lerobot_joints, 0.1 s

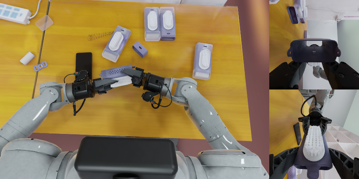R joints -99 -53 64 -112 -67 -41 -9, 315 38 129, 26 97 0, -1 0 100, 75. L joints 114 -32 -77 -112 -113 43 -29, 270 70 129, 25 -97 0, 0 0 100, 34. Camera 96 -10 765, 23 1 -97, 3 -100 0
{"right_j1.pos": -98.8, "right_j2.pos": -53.3, "right_j3.pos": 64.1, "right_j4.pos": -112.4, "right_j5.pos": -67.4, "right_j6.pos": -41.2, "right_j7.pos": -8.6, "right_grip.pos": 95, "left_j1.pos": 114.2, "left_j2.pos": -31.8, "left_j3.pos": -77.0, "left_j4.pos": -112.3, "left_j5.pos": -112.6, "left_j6.pos": 43.5, "left_j7.pos": -29.0, "left_grip.pos": 43}

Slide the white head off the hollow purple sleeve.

{"right_j1.pos": -98.8, "right_j2.pos": -53.3, "right_j3.pos": 64.1, "right_j4.pos": -112.4, "right_j5.pos": -67.4, "right_j6.pos": -41.1, "right_j7.pos": -8.6, "right_grip.pos": 44, "left_j1.pos": 114.0, "left_j2.pos": -31.9, "left_j3.pos": -76.8, "left_j4.pos": -112.2, "left_j5.pos": -112.4, "left_j6.pos": 43.5, "left_j7.pos": -29.1, "left_grip.pos": 0}
